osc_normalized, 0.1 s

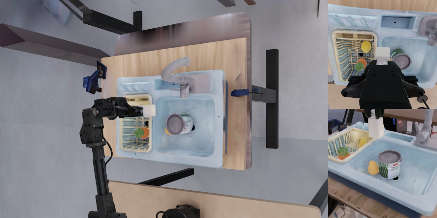R 350 32 183, -1 -1 -100, 2 -100 1, 22. Camera 326 -515 820, 4 58 -82, -3 -82 -58

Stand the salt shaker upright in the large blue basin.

[-0.006, -0.088, -0.001, -0.002, 0.003, 0.018, 0.42]
